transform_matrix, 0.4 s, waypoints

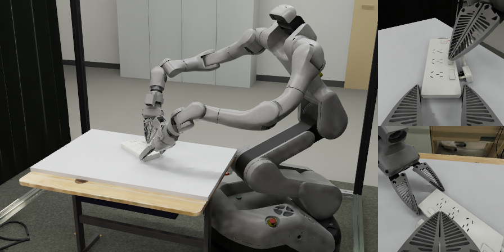R 591 -164 61, 33 55 -77, 85 -52 0, 0. L 598 -89 21, 21 -68 -70, -95 -30 0, 98. Camera 1063 1685 826, -32 -88 -34, -94 34 0
right matrix: 0.403 0.853 0.333 0.591 0.654 -0.522 0.547 -0.164 0.640 -0.003 -0.768 0.061; gripper: 0.000
left matrix: 0.213 -0.954 0.213 0.598 -0.671 -0.301 -0.678 -0.089 0.710 0.001 -0.704 0.021; gripper: 0.098

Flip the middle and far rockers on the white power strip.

right matrix: 0.405 0.850 0.336 0.592 0.655 -0.526 0.543 -0.166 0.638 0.000 -0.770 0.060
left matrix: 0.215 -0.954 0.211 0.598 -0.670 -0.301 -0.679 -0.088 0.711 0.005 -0.704 0.019; gripper: 0.051
